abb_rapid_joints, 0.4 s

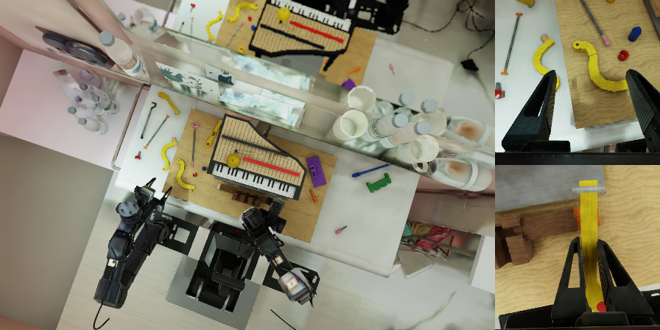R joints 54 115 -113 77 -28 55, 268 -87 141, 48 -14 -87, -8 -99 12, 13. L joints 7 54 -51 31 -11 10, 214 327 201, 81 -11 -58, -13 -99 0, 59. Camera 329 46 1296, 6 2 -100, 36 -93 0
T_ROB_R: MoveAbsJ [53.7,114.7,-112.7,76.6,-27.9,55.1], vmax, fine, tool0;
T_ROB_R: g_MoveTo 12.6;
T_ROB_L: MoveAbsJ [7.5,53.5,-51.2,31.3,-11.0,9.7], vmax, fine, tool0;
T_ROB_L: g_MoveTo 59.0;

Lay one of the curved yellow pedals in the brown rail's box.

T_ROB_R: MoveAbsJ [57.7,119.4,-118.1,76.4,-24.2,55.9], vmax, fine, tool0;
T_ROB_R: g_MoveTo 0.0;
